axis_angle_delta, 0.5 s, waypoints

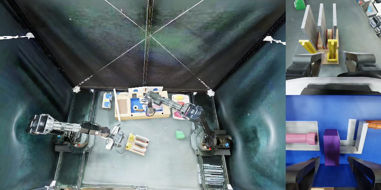R 309 -38 48, 14 1 -99, -10 99 0, 50. L -38 136 146, -22 -67 -71, -95 30 1, 38. Camera -198 29 1249, 43 -2 -90, 2 -100 3

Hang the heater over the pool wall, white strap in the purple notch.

right position: -0.1 -0.3 -0.6; rotation: -0.35 0.40 -0.85 1.3; gripper: 5.0
left position: 0.0 0.0 0.0; rotation: -0.68 -0.24 0.69 0.4; gripper: 3.8
